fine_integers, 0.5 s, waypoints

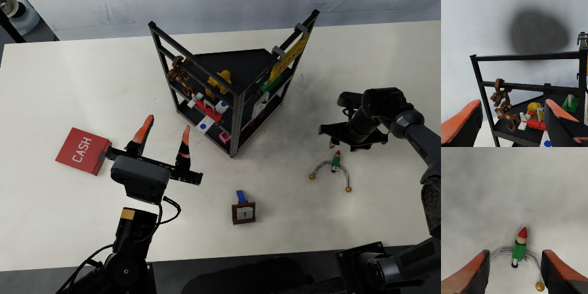R 316 -286 71, -7 2 -100, -25 -97 0, 52. L 283 138 362, 94 -34 0, -33 -93 -16, 60. Camera 73 59 874, 31 -2 -95, -8 -100 -1
31582,-28603,7124,-31056,3959,1150,5227,28288,13803,36151,20693,-5287,21218,5967

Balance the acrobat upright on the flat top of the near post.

30008,-28998,5201,-29862,6504,3985,5178,28288,13804,36152,20690,-5267,21210,6036
